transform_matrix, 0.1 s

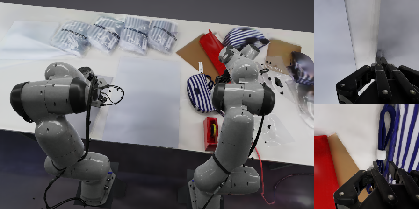R 638 -392 76, -11 29 -95, -33 89 31, 32. L 437 391 35, -2 1 -100, 12 99 1, 8. Camera -105 -14 1126, 47 2 -88, 9 -100 2
right matrix: -0.938 -0.328 -0.109 0.638 -0.346 0.893 0.288 -0.392 0.002 0.308 -0.951 0.076; gripper: 0.032
left matrix: -0.993 0.120 -0.020 0.437 0.120 0.993 0.012 0.391 0.021 0.010 -1.000 0.035; gripper: 0.008

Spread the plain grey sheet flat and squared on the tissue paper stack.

right matrix: -0.938 -0.328 -0.109 0.638 -0.346 0.893 0.289 -0.392 0.003 0.309 -0.951 0.076
left matrix: -0.992 0.128 -0.003 0.450 0.128 0.992 0.000 0.392 0.003 0.000 -1.000 0.023; gripper: 0.022
